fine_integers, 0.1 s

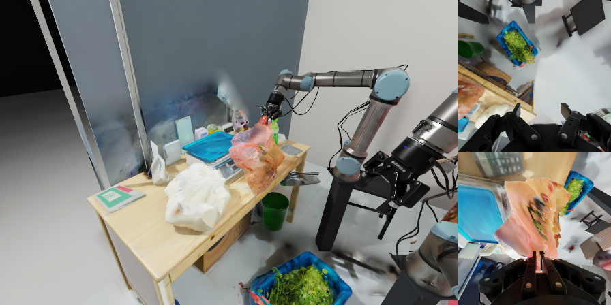R 537 -285 293, 41 60 -69, -84 54 -3, 11. L 377 373 345, 46 -1 -89, -1 100 -1, 88. Camera 728 790 706, 0 -88 -48, -100 0 0
53673,-28481,29308,-11527,20752,4652,1094,37746,37294,34479,-123,26668,-112,8757

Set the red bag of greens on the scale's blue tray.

53661,-27678,31783,-11568,20594,4566,1,37746,37294,34480,-123,26668,-112,8760
